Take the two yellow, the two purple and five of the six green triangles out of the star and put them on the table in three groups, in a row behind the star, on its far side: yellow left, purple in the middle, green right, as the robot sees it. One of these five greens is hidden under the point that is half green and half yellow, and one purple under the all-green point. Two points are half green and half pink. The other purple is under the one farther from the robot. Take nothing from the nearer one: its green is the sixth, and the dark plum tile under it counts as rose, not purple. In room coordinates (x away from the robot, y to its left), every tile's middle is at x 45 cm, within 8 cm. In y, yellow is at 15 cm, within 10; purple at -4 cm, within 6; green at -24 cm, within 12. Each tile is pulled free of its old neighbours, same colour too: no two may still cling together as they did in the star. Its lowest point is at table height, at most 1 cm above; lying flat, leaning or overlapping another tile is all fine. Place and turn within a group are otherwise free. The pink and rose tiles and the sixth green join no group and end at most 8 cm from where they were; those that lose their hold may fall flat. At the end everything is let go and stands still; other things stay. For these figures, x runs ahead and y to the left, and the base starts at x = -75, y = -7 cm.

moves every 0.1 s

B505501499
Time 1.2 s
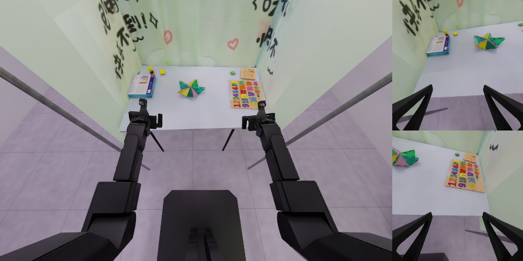C560 R575635349506557582599485503100e585607233 L440630349491552585599515501099e435607231

B510501500
B515502500
B519503500
B520504500
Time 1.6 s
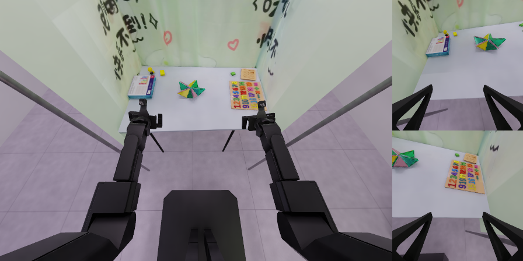C560 R573634346507557582599485502100e581606230 L439629348492552585599515499099e432606230

B520504500
B520504500
B520504501
B520504501
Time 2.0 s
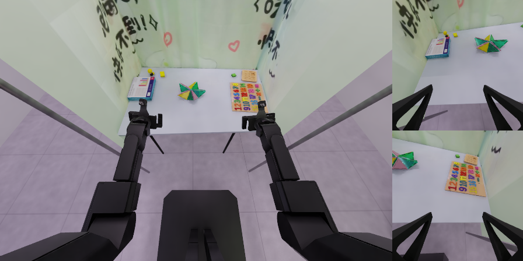C560 R577636343508557582599485502100e584608227 L442631345493552585599515499099e435608227

B520505500
B520505500
B520505500
B520504501
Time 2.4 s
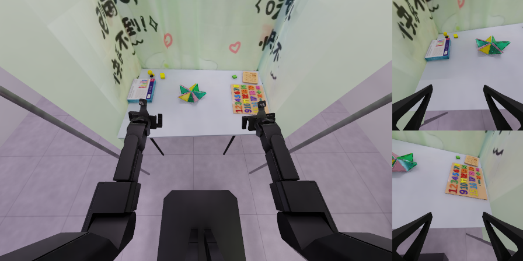C560 R574633349508557582599485502100e582605233 L440628351493552585599515499099e432606233

B520504500
B520504500
B520504500
B520504501
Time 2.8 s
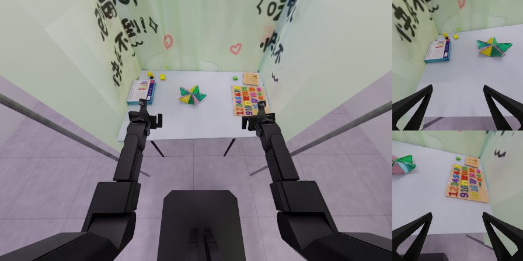C560 R569634346507557582599485503100e578606230 L434629347492552585599515500099e428607228

B520504501
B520505501
B520505500
B520505500
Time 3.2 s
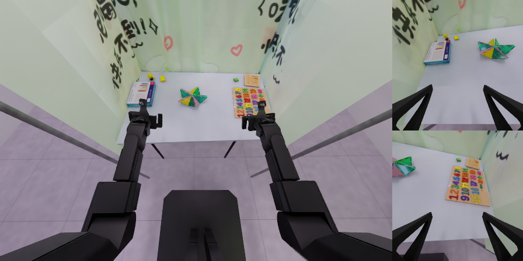C560 R570635348508557582599485501100e577607231 L436630350493552585599515499099e428607232

B520504500
B520504500
B520504500
B520504500
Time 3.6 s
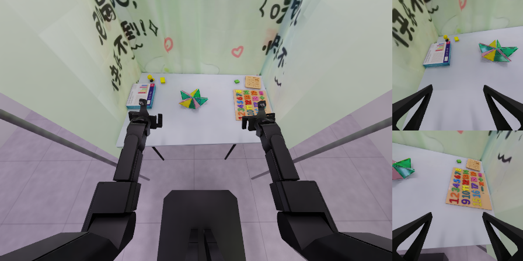C560 R571633350507557582599485502100e579604233 L436628351492552585599515500099e430605233

B520504500
B520504501
B520504501
B520505500
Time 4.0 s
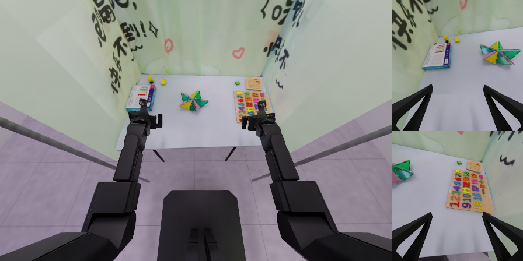C560 R575634349507557582599485502100e583606233 L440629350492552585599515500099e434606232

B520505500
B520505501
B520504501
B520504501
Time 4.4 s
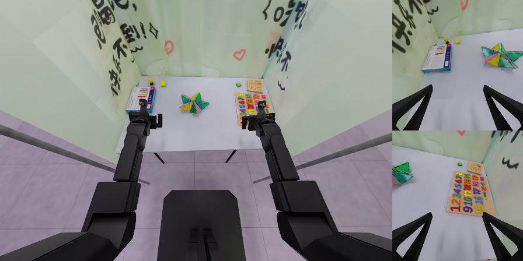C561 R574635344508557582599485501100e580607228 L440630348493552585599515498099e431607230

B520504501
B520504500
B520504500
B520504500
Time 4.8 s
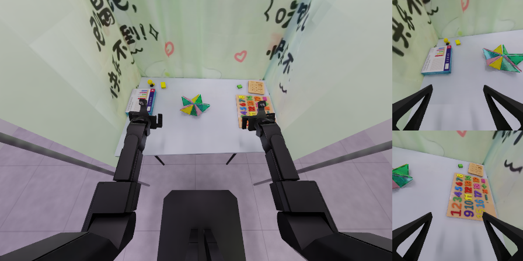C560 R572636353508557582599485501100e579607237 L437630355493552585599515499099e429608237

B520505500
B520505501
B520505501
B520504500
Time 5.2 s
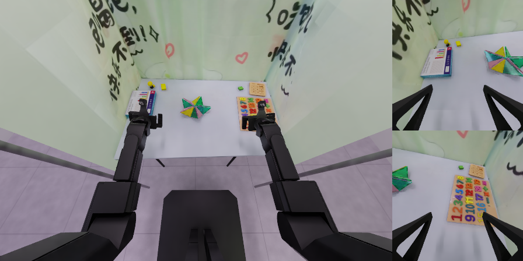C560 R577633345507557582599485502100e585605229 L442628347492552585599515500099e435605228

B520504500
B520504500
B520504501
B520504501
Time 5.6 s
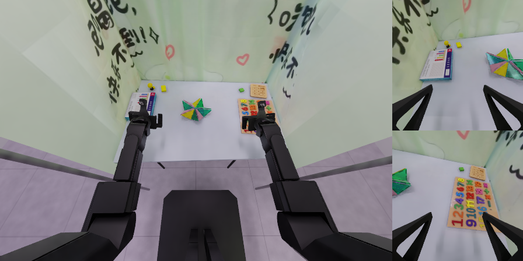C561 R572635346507557582599485502100e580607229 L438630348492552585599515499099e430607229

B520504501
B520505500
B520505500
B520505500
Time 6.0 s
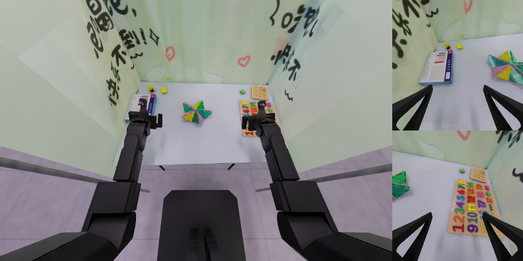C560 R575630346507557582599485502100e583602230 L440625348492552585599515499099e433602230

B520504501
B520504501
B520504500
B520504500
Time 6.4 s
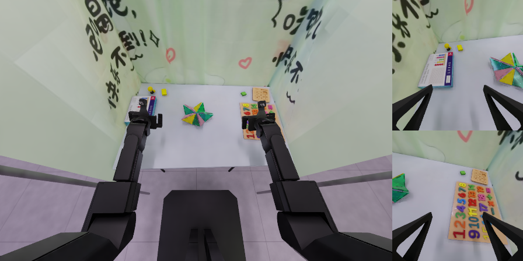C560 R574635345507557582599485502100e582607229 L440630346492552585599515500099e433607228

B520504501
B520504501
B520504500
B520505500
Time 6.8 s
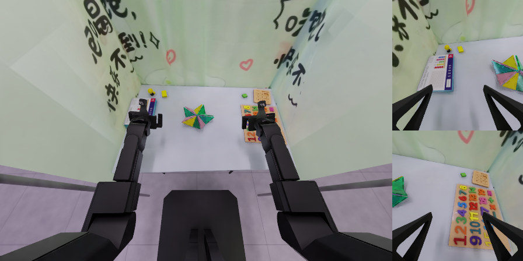C560 R574634351507557582599485503100e583606235 L440629352492552585599515500099e433607233

B520505501
B520505501
B520504500
B520504501
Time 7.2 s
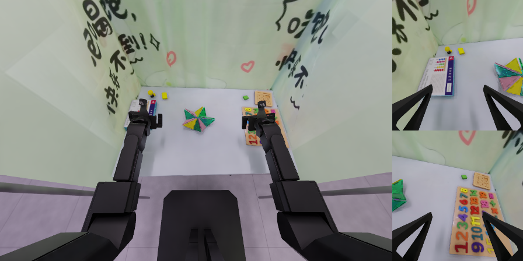C560 R576633349507557582599485502100e584605233 L441628351492552585599515499099e434605233

B520504501
B520504500
B520504500
B520504500
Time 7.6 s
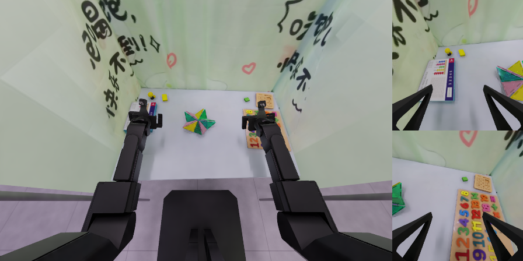C560 R574637349508557582599485502100e582609233 L440632351493552585599515499099e432609233

B520505500
B520505501
B520505501
B520504501
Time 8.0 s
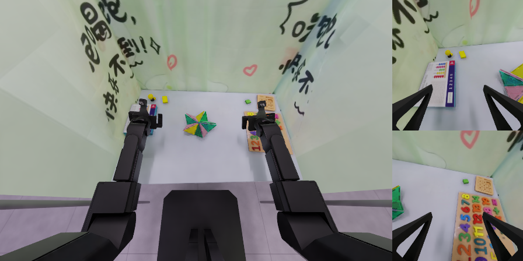C560 R571633349507557582599485502100e579605233 L436628351492552585599515499099e429606233

B520504500
B520504500
B520504501
B520504501
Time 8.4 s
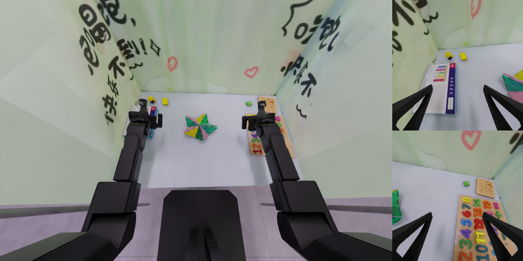C562 R573634342508557582599485501100e579606225 L438629345493552585599515499099e430606227

B520504500
B520505500
B520505500
B520505500
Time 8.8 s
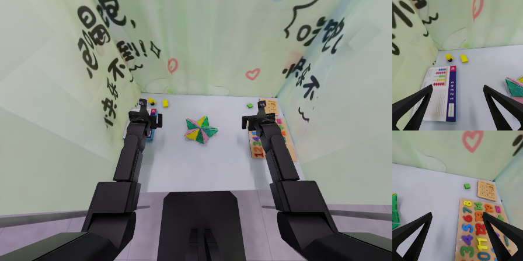C561 R575634348507557582599485502100e582606232 L440629350492552585599515499099e433606232

B520504501
B520504501
B520504500
B520504500
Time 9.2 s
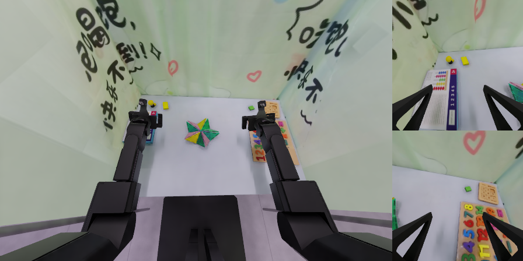C560 R573637346508557582599485501100e580609229 L439632349493552585599515498099e431609230

B520504501
B520504501
B520505500
B520505500
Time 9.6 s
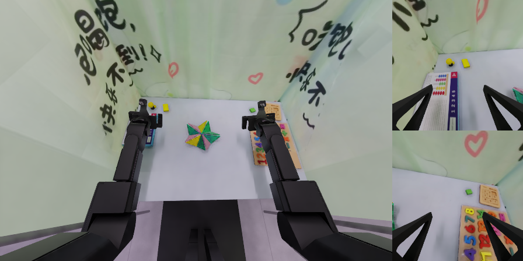C560 R576635348508557582599485501100e583607232 L441630350493552585599515499099e433607232

B520505501
B520504501
B520504501
B520504500
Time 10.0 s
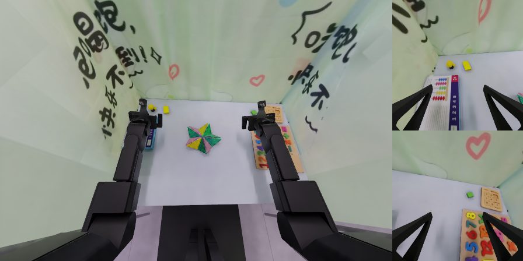C560 R574633347508557582599485501100e581605230 L439628349493552585599515499099e431605231

B520504500
B520504500
B520504500
B520504501
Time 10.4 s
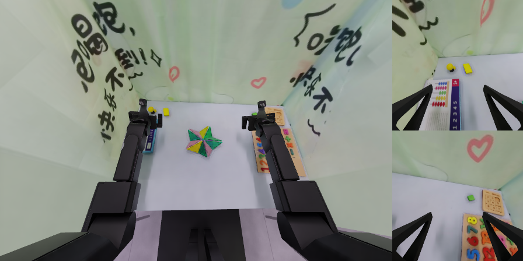C561 R573632348507557582599485502100e581604232 L438627350492552585599515500099e431605232

B520505501
B515504500
B510503500
B506502500
